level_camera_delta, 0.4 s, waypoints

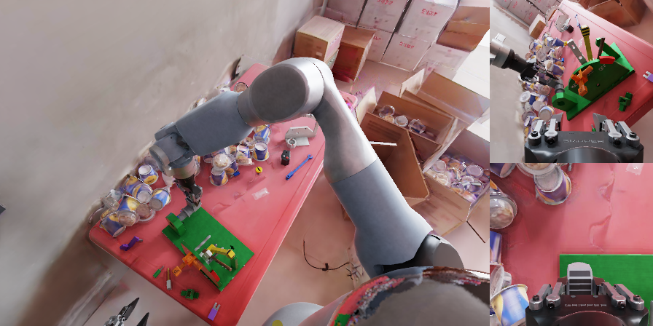R -172 815 455, 1 100 0, 75 0 -67, 35. L -238 708 115, 22 50 84, 38 75 -55, 46. Camera 906, 0 80 60, 100 0 0

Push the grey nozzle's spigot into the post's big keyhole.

R494501493500500501465 L500500500500500500501
